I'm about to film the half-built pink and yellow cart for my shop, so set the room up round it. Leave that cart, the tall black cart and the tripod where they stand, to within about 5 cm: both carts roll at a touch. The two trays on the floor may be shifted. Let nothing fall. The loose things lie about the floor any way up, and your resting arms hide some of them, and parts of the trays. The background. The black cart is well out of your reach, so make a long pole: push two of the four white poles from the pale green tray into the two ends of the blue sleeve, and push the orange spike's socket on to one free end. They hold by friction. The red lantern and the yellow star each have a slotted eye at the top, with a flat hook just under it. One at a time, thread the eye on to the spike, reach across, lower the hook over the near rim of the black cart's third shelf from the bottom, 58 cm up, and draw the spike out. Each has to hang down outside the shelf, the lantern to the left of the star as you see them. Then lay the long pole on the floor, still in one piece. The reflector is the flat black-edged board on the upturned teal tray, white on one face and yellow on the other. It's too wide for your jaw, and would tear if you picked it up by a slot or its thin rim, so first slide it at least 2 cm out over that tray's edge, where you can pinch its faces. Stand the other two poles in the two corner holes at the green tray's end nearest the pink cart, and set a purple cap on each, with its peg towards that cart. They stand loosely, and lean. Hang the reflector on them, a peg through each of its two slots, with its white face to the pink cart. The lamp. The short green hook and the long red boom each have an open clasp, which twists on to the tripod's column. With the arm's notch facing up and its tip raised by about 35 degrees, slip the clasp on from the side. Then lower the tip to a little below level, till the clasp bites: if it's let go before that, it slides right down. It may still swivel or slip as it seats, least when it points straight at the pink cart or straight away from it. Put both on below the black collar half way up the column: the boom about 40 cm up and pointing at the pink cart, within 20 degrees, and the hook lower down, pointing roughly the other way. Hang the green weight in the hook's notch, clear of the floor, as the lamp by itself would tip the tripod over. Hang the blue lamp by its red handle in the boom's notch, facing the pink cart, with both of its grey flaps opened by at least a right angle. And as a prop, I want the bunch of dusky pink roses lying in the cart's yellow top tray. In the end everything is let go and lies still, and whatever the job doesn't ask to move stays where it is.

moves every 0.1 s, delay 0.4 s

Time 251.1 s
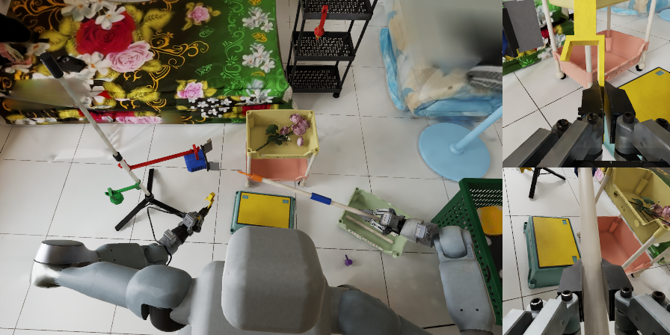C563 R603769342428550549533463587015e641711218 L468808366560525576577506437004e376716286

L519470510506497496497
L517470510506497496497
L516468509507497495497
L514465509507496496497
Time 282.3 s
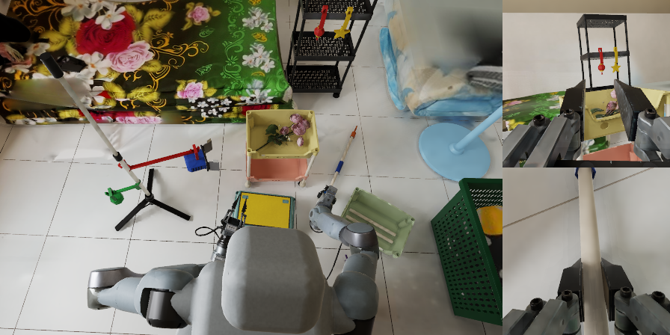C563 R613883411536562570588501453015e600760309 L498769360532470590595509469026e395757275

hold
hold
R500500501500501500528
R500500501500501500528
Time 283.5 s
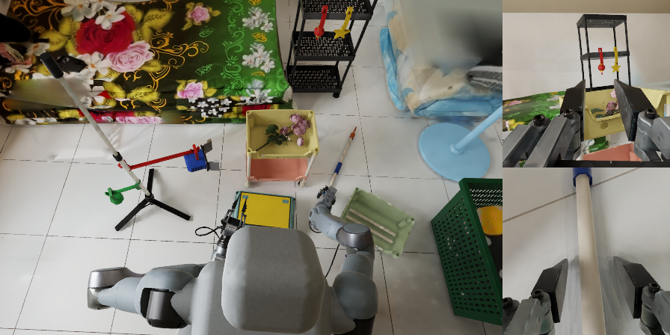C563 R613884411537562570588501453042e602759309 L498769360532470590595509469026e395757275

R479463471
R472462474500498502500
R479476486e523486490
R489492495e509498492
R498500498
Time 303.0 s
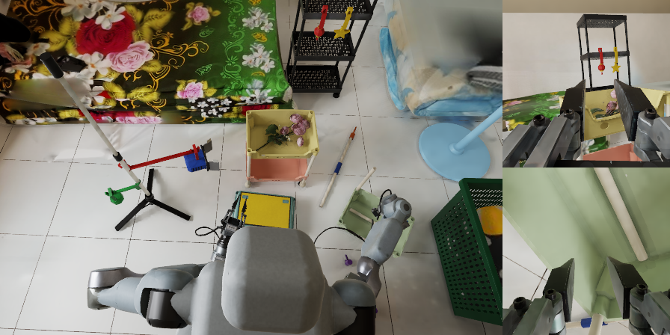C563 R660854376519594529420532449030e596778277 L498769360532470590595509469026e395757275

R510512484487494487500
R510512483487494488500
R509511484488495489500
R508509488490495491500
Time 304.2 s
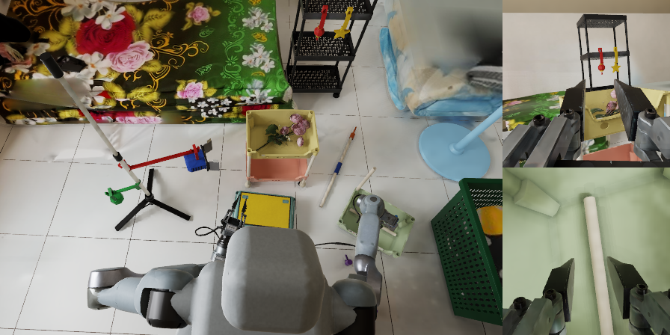C563 R670866360553585500444534424030e599777277 L498769360532470590595509469026e395757275

R500502499498499498500e493502505
R496502501
R499500502
R499500502
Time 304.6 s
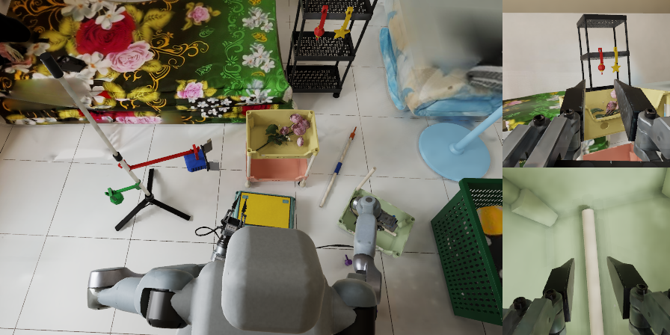C563 R672867358559581496449533420030e598777278 L498769360532470590595509469026e395757275

R499500502
R499500502
R499500502
R499500501
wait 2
R508512500
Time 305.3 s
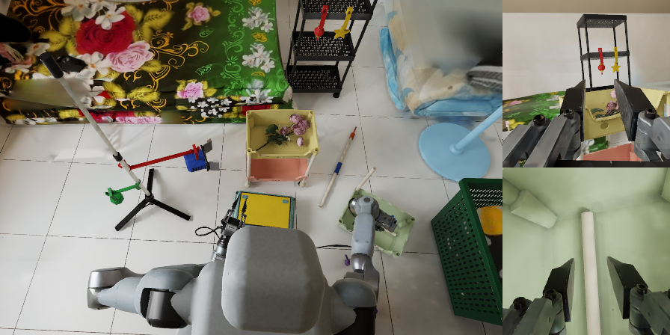C563 R672867358558581496449533420030e597777279 L498769360532470590595509469026e395757275

R515522500
R516525497
R513519496
R511515497
R510512497
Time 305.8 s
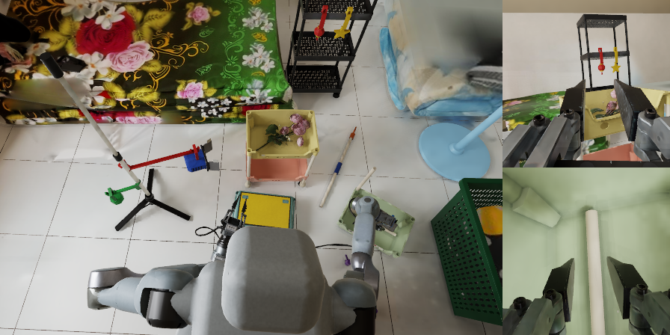C563 R675871359559581497450533420030e597776282 L498769360532470590595509469026e395757275

R508510498
R507507498
R506506498
R506505498
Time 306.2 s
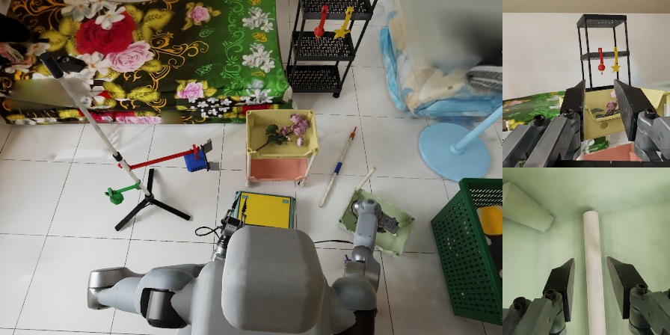C563 R679878358558581497449533420030e598774288 L498769360532470590595509469026e395757275

R506506498
R505503499
R503502498499501500491
R502503498499501500491
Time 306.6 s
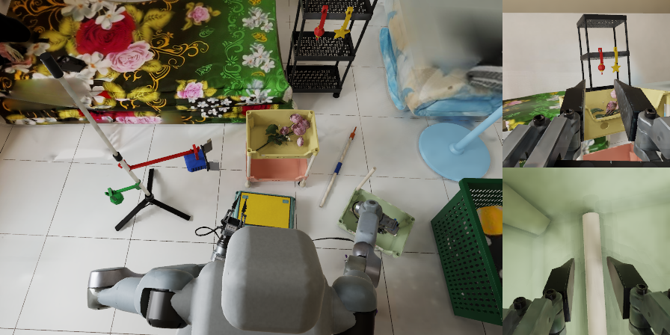C563 R681881358558581496449533420030e599771292 L498769360532470590595509469026e395757275

R501503498500501500473
R500502498500500500477
R501501498500500500486
R501501498500500500486
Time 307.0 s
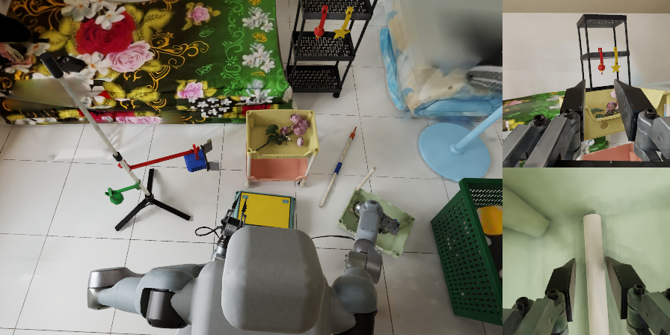C563 R682882358558581496449532420023e599770295 L498769360532470590595509469026e395757275

R500501498500500500486
R500501498
R500501498
R500501498
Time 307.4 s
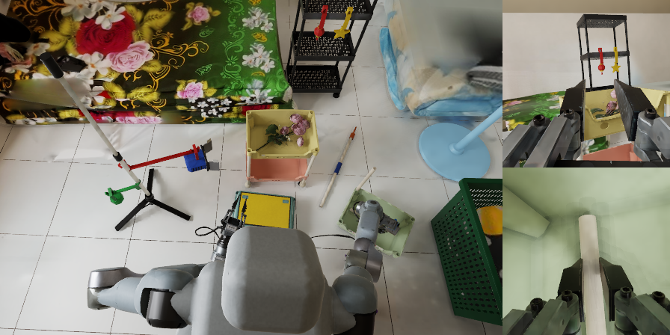C563 R682882358558581496449533421015e599770295 L498769360532470590595509469026e395757275

R500501498
R500501498
R500500498
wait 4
R500481499
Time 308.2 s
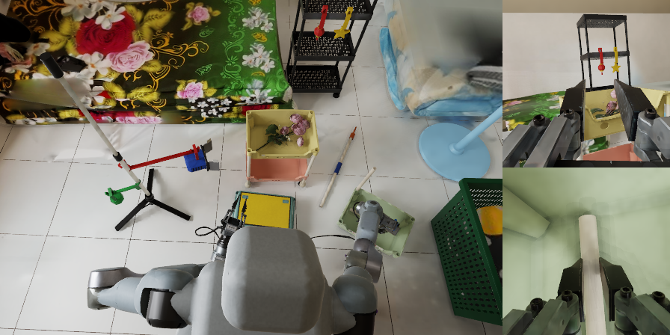C563 R682882358558581496449533421015e599770294 L498769360532470590595509469026e395757275

R500461499
R505446505
R506443508
R495449508504500502490
R487453507506501506490
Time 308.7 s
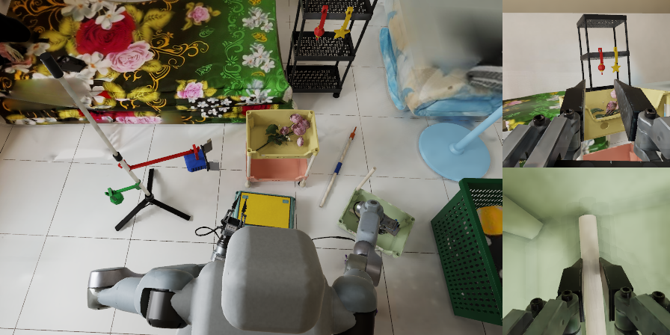C563 R680877356557582494447530421015e600772289 L498769360532470590595509469026e395757275

R476466508509502510490
R472477508511503512490
R481489505507502508490
R479491504507502508490
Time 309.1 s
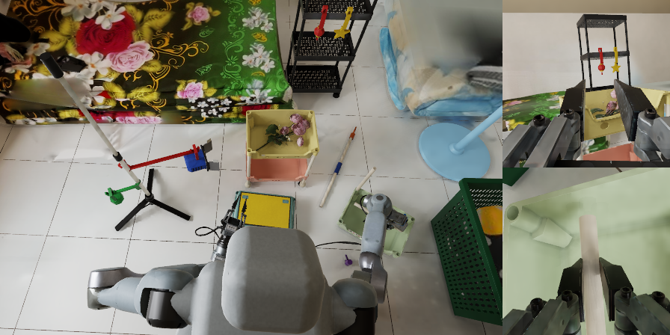C563 R678858357553585496445531422015e602775278 L498769360532470590595509469026e395757275

R469491505509503512490
R479492504507503509490
R480491504507503509490
R471491505509503512490
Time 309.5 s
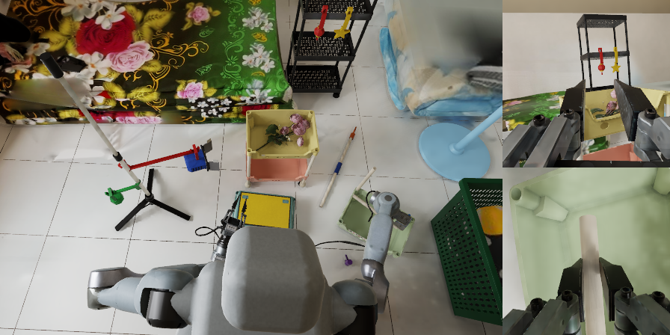C563 R668851359540592505438531428015e601777272 L498769360532470590595509469026e395757275

R479493504506502508490
R480492503507503508490
R471490505509504512490e495503487
R480492502506503509490e501501488
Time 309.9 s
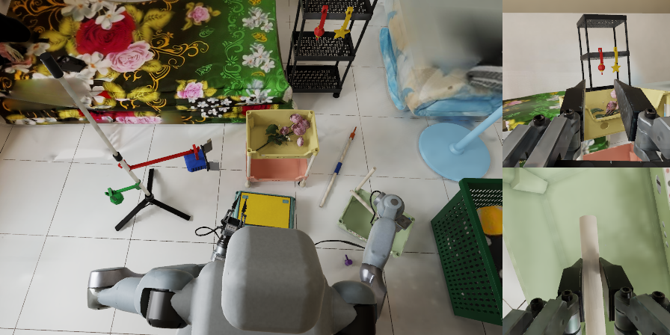C563 R656848361524596515429527435015e598779268 L498769360532470590595509469026e395757275

R482492501506502508490
R473490504509503512490
R479493503507503509490
R480493502507503509490e501500485
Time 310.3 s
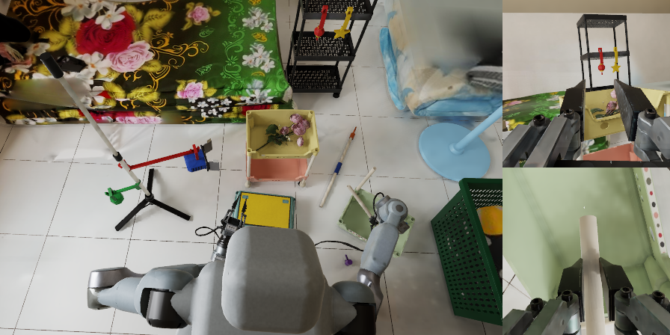C563 R647845362511597523423523440015e595781264 L498769360532470590595509469026e395757275

R472490505509504512490e501500480
R484494500505502507490
R482493502506502508490
R471490505509504512490
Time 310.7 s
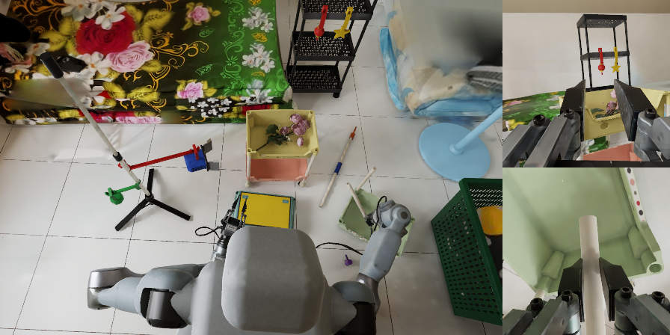C563 R637842364498594533418517445015e593781261 L498769360532470590595509469026e395757275

R479494502506503508490e500499482
R482495501506502507490e506497480
R483495500506502507490
R478497501506503509490
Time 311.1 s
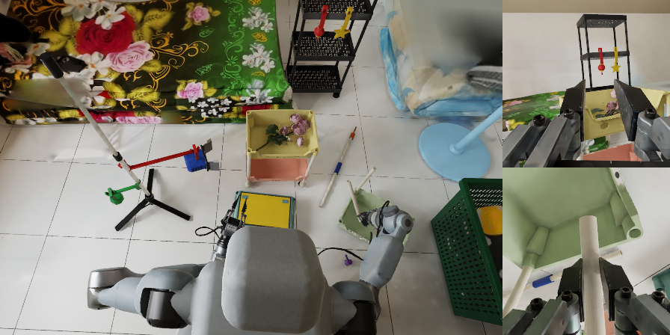C563 R628838365486589542414510450015e592782255 L498769360532470590595509469026e395757275

R488497502503502505490e502498490
R495504502502501502490e508496490
R498509500501500501490
R495512499501500502490
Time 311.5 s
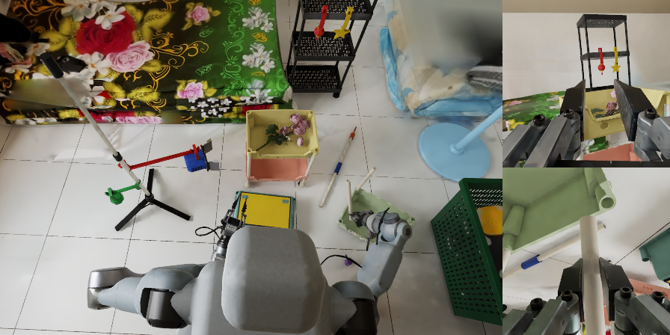C563 R619836366477583550412504453015e590782250 L498769360532470590595509469026e395757275

R496510500501501502490
R497509500
R497508501501501501490
R497507501501501502490
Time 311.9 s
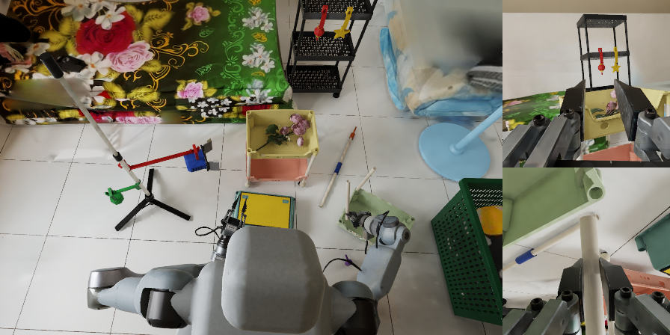C563 R617838366474581553411502454015e589782248 L498769360532470590595509469026e395757275

R496508500e499500498
R499505501
R499503500
hold
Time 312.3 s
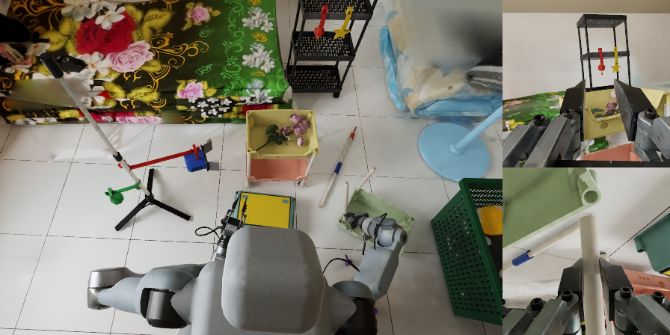C563 R616841366473580554411500455015e588782247 L498769360532470590595509469026e395757275

hold
hold
hold
R501503500
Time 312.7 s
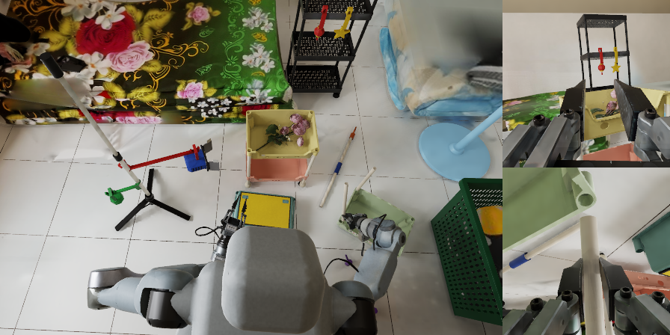C563 R615842366473580554411500455015e588782247 L498769360532470590595509469026e395757275

R501506500
R501506499
R500506500
R500506500
R499505500
R499506500501500501490
R499507500
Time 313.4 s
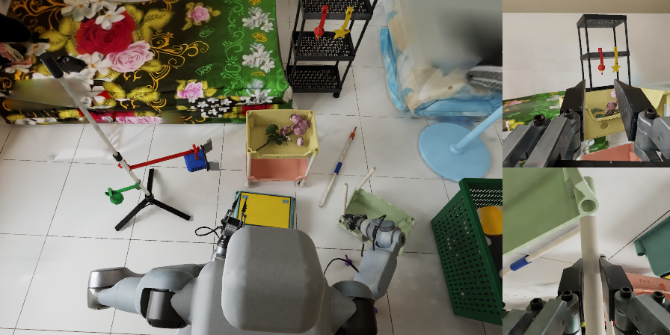C563 R616844366473580554411500455015e588783247 L498769360532470590595509469026e395757275

R499506500
R499505501
R499506501
R499505501
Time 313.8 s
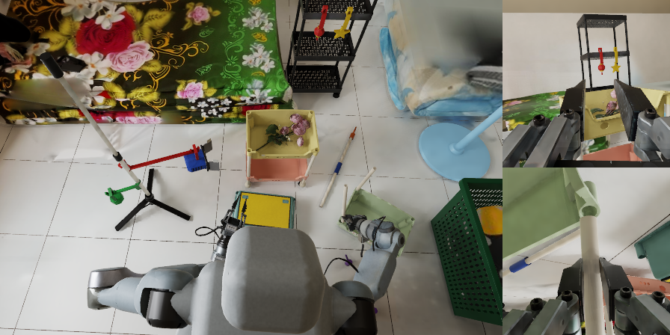C563 R616847366473579554411500455015e587783247 L498769360532470590595509469026e395757275

R499505502
R499505503
R499505502
R498506502
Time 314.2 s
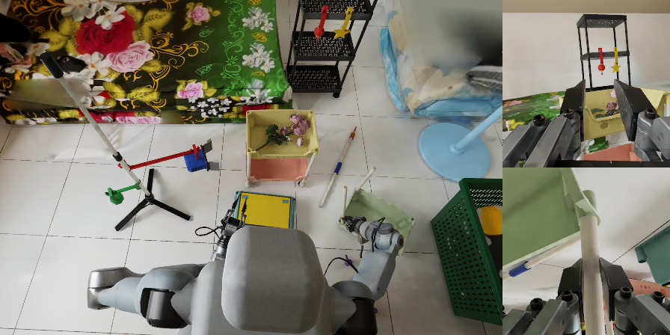C563 R616849365473580554411500455015e587783247 L498769360532470590595509469026e395757275

R497506504
R495507505
R500500500500500500490
R500500500
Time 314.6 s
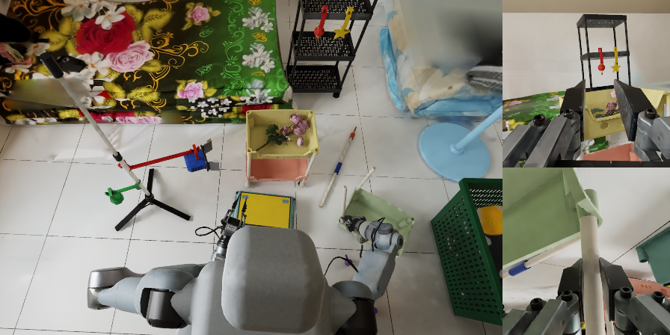C563 R616849366473579555411500455015e587783248 L498769360532470590595509469026e395757275

hold
hold
hold
hold
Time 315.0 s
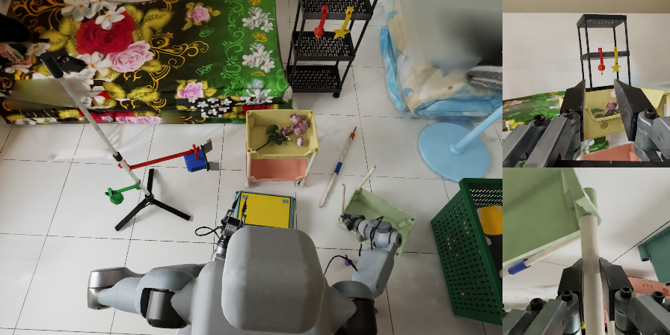C563 R616849368473579555411501455015e587783249 L498769360532470590595509469026e395757275

R500493500
R500485500
R498479501
R497480500499500500490
R497488499
R499494500
hold
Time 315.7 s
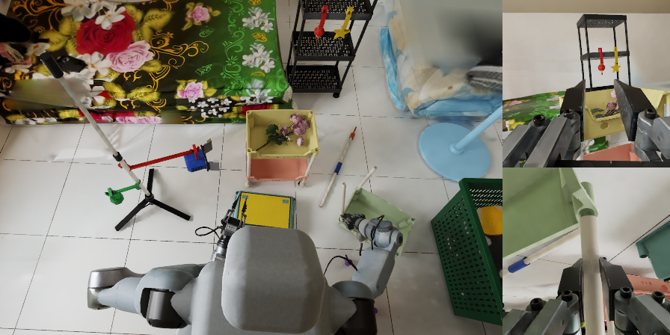C563 R615845368473579555411500455015e587783249 L498769360532470590595509469026e395757275

hold
hold
hold
hold
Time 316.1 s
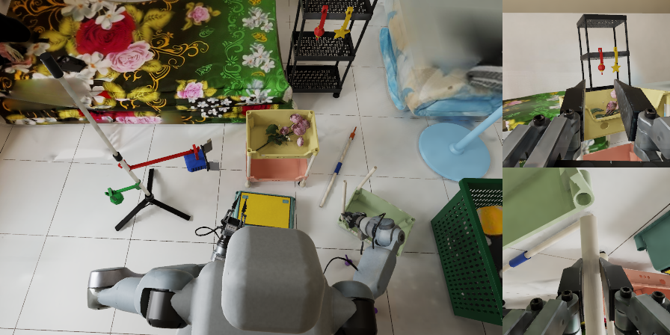C563 R615842368473579554411500455015e588783248 L498769360532470590595509469026e395757275

hold
R500503500
R501506501
R501506501
R501506501
R501506503
R501505503
R500505503
R501506503
R500505502
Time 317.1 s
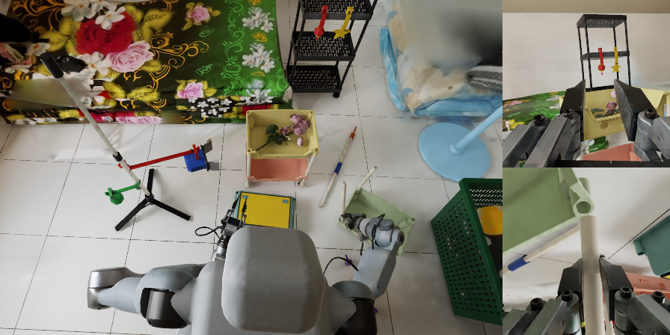C563 R615845367473580554411499455015e588783248 L498769360532470590595509469026e395757275

R499505502
R499505503
R499506503
R499506503
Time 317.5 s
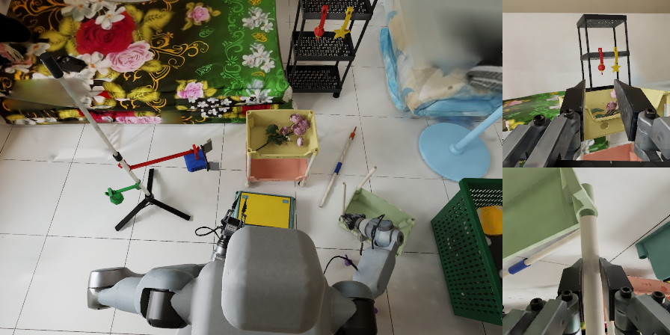C563 R616847367473580554411499455015e588783249 L498769360532470590595509469026e395757275

R497506504
R496505506
R497505506
R499505502504501503490
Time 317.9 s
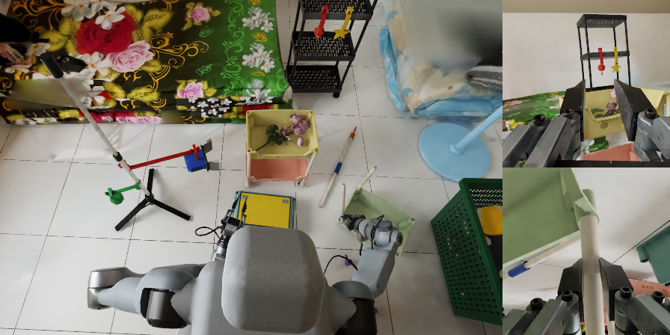C563 R616849367473580554411500455015e587783250 L498769360532470590595509469026e395757275

R500503500509501505490
R502505495510501506490
R503505493510501506490e485504502
R503506493509501506490e484504506
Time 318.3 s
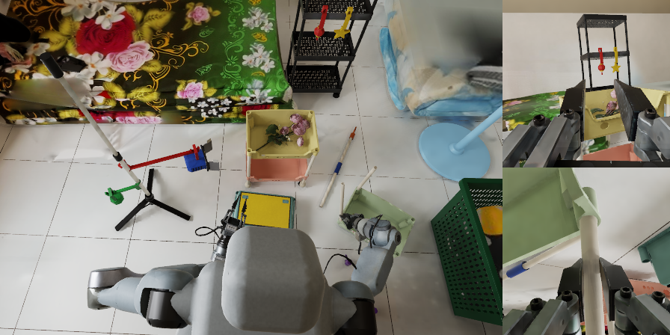C563 R615850370471578556411500455015e586783250 L498769360532470590595509469026e395757275

R502507494509502506490
R502507495509501506490
R502507494508501506490
R502507494507501505490e491502512
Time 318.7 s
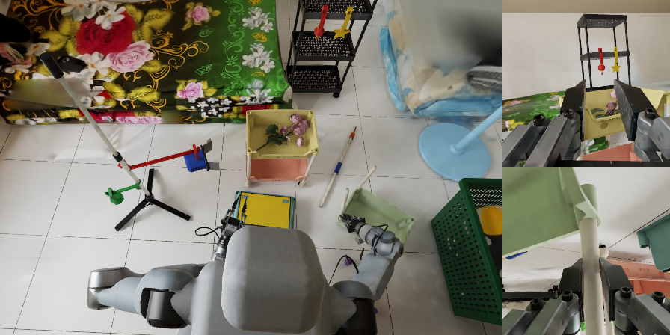C563 R615850368466566567411500454015e583784250 L498769360532470590595509469026e395757275

R502506495506501504490e490503515
R501502500504501503490
hold
R500500502
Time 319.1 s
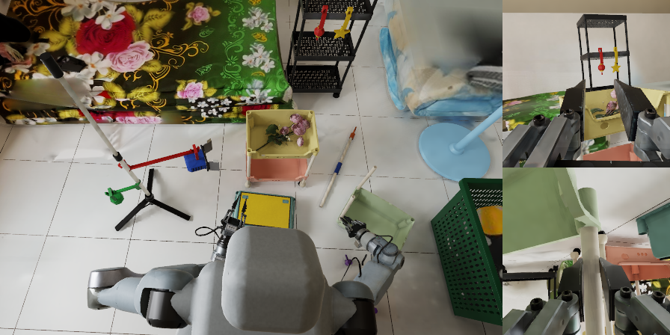C563 R616852365461554575411499454015e580785252 L498769360532470590595509469026e395757275

hold
hold
hold
hold
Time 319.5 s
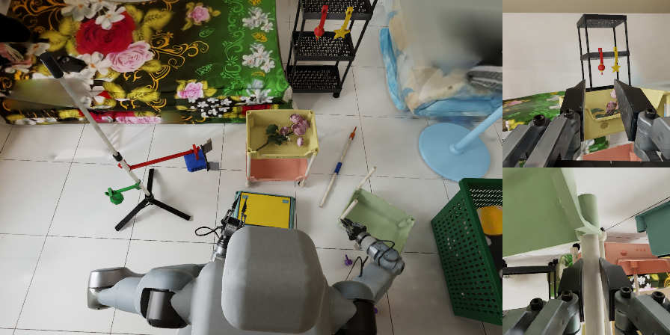C563 R616852365461551576411499455015e579785254 L498769360532470590595509469026e395757275

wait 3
R500500501500501500532
R500500501500500500532
R500500500500500500527
R499499500500500500509
hold
hold
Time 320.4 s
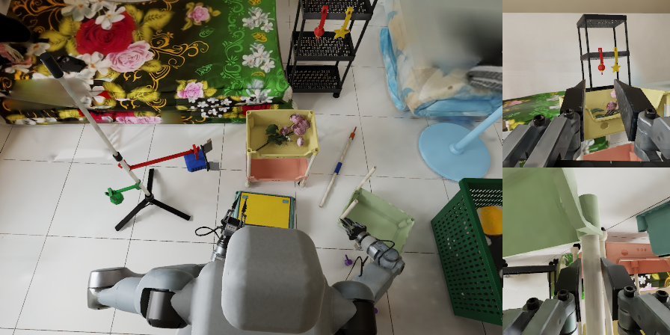C563 R617852365461551576411499455037e579785254 L498769360532470590595509469026e395757275

hold
hold
R505492489
R510484477
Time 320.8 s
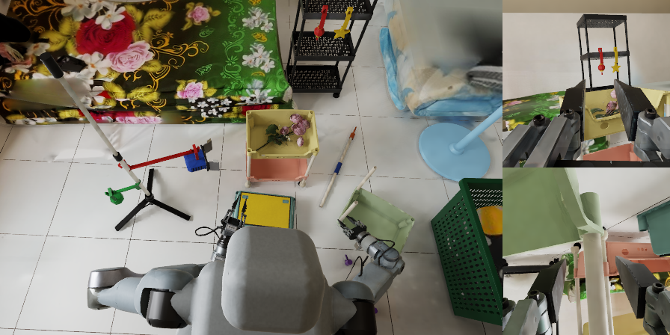C563 R617852366461551577411499455045e579785254 L498769360532470590595509469026e395757275

R515477473
R515473474e496499486
R510482486e496500495
R505493496
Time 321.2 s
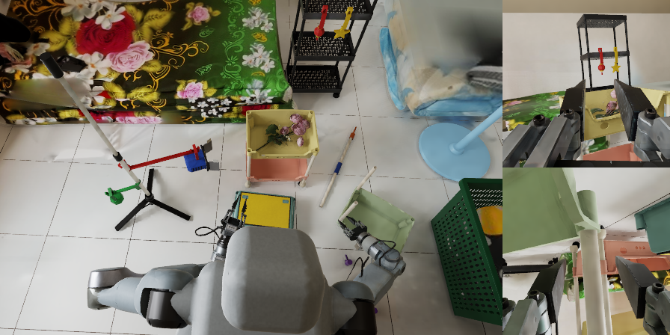C563 R618849362460551576411498455045e579785252 L498769360532470590595509469026e395757275

hold
hold
hold
hold
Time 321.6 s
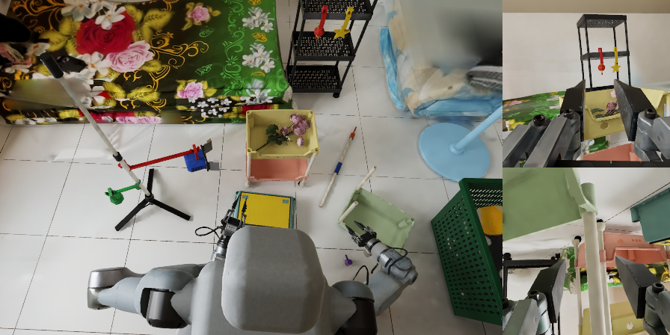C563 R622842355461551577411499455045e578785248 L498769360532470590595509469026e395757275

R504504491498496494505
R509507483496491487505
R513507478495489483500
R513506479495489483500
R513507479495489484500
R515505479496489483500e520490475
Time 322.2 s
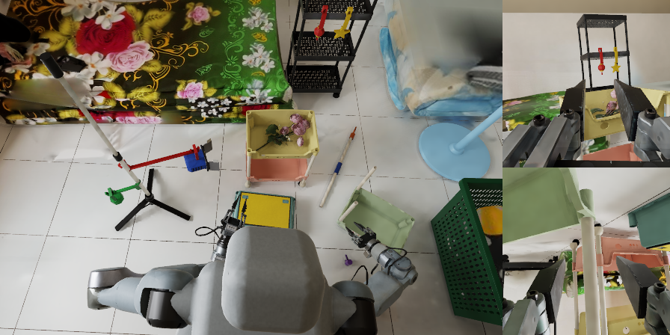C563 R623844352461556573413505450049e579784246 L498769360532470590595509469026e395757275

R516504478497489483500e520488471
R515505475496489483500
R516504476496489483500
R517501478498489482500
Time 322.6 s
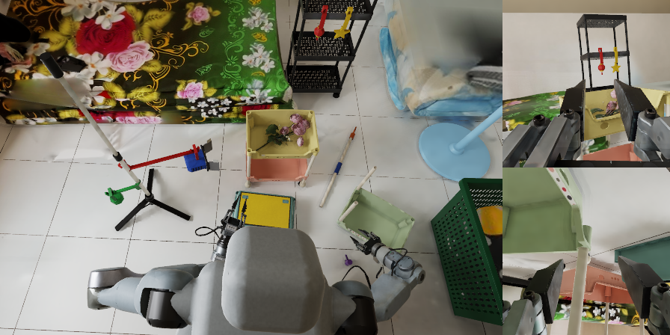C563 R629847343467571562427522435050e585781238 L498769360532470590595509469026e395757275

R518500478498489482500e515483470
R517501477498489483500e516481469
R518501475498488483500
R518501476498489483500
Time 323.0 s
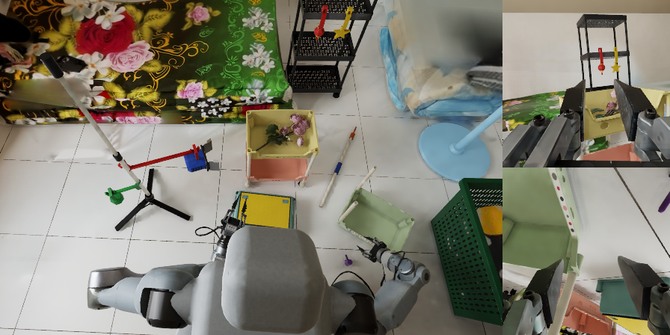C563 R635849333477580555445535425050e591776228 L498769360532470590595509469026e395757275

R519499478498489483500
R519498479499489483500e517474471
R519497479499489484500e522469469
R518499476497488484500
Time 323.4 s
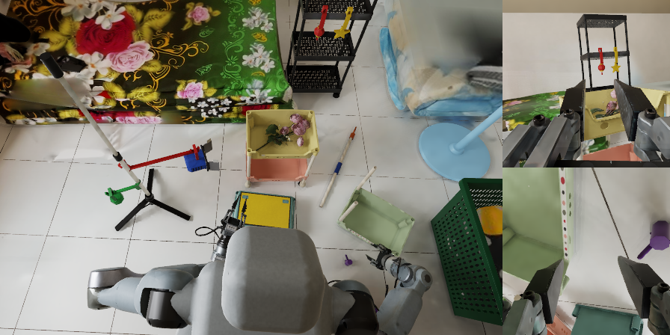C563 R641850325488586550464543417050e595771218 L498769360532470590595509469026e395757275

R517498480498487484500
R517496483500487484500e519468477
R517495484500487485500e525461477
R516496480498487485500
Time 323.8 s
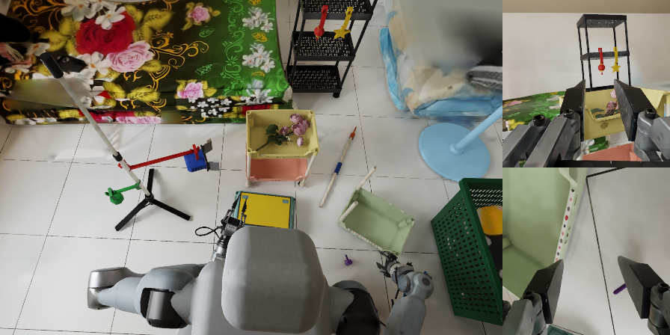C563 R651850315503588548492548412050e601760207 L498769360532470590595509469026e395757275

R516496483498487485500
R516494487499487485500e519467488
R516491491500487485500e523465490
R513492490499486485500
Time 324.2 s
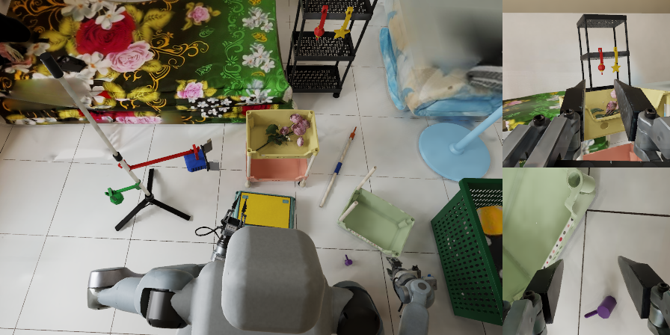C563 R657848310513586549515547413050e606750201 L498769360532470590595509469026e395757275

R511492493499486486500
R512490497499486487500
R512488500500486487500
R511488502500486486500
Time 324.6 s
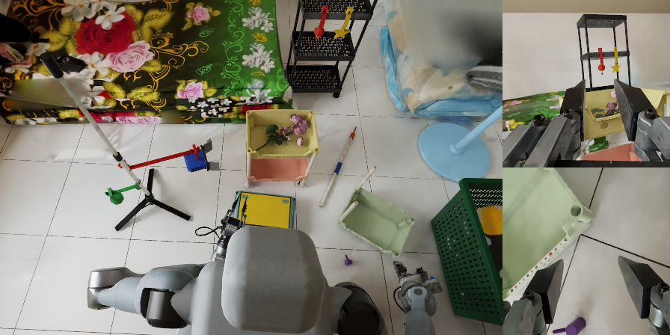C563 R665845305524582552544539419050e612739197 L498769360532470590595509469026e395757275

R510487504500485486500
R508486507500485487500
R507486509499486487500
R506486510499486486500
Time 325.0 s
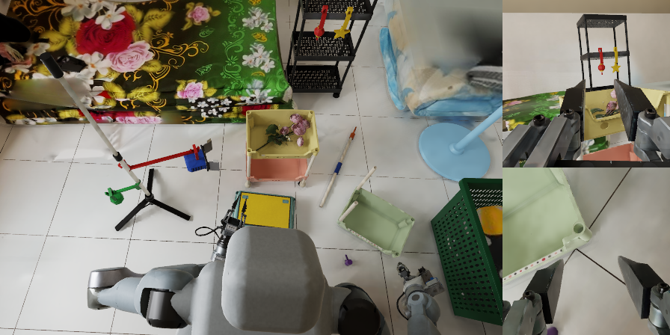C563 R670841305528577557564529429050e615733195 L498769360532470590595509469026e395757275

R502491508500491492500
R499498502500497499500
hold
hold
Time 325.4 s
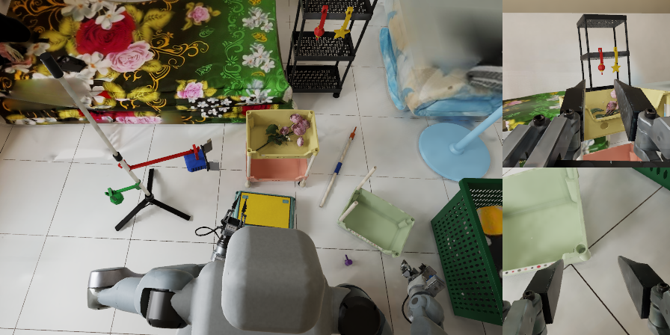C563 R674835309531571563582513445050e619727196 L498769360532470590595509469026e395757275

hold
hold
hold
R501494507500494494500
